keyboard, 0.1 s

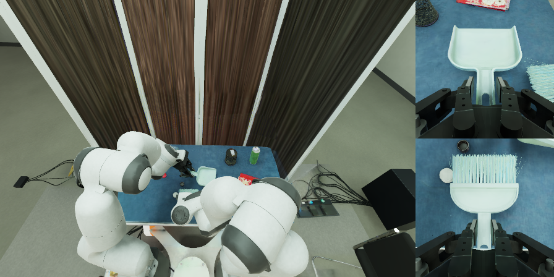R -82 1001 354, 0 92 39, 100 0 0, 19. L -68 985 579, 62 78 -7, -12 0 -99, 32. Camera 1082, 2 75 66, 100 -3 0

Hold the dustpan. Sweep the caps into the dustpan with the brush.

R> a1 s1 k1 x19 L> a7 r2 x32
